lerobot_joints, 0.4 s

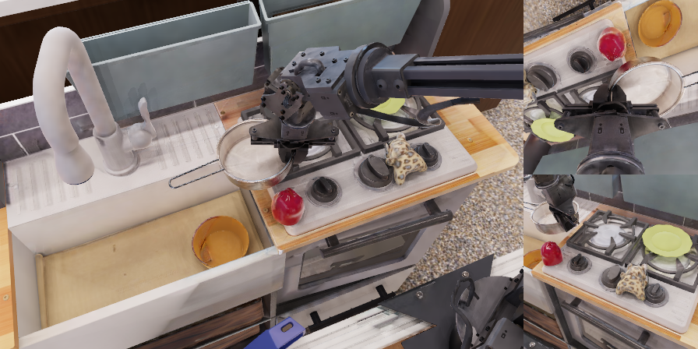R joints 25 2 31 -11 48 53, 277 101 70, 19 -7 -98, 39 92 1, 8. Camera -10 258 501, 52 -21 -83, -38 -93 0
{"j1.pos": 25.0, "j2.pos": 1.9, "j3.pos": 30.5, "j4.pos": -10.7, "j5.pos": 48.4, "j6.pos": 53.1, "grip.pos": 13}

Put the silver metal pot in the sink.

{"j1.pos": 42.6, "j2.pos": 11.7, "j3.pos": 19.5, "j4.pos": -12.3, "j5.pos": 49.9, "j6.pos": 61.1, "grip.pos": 0}
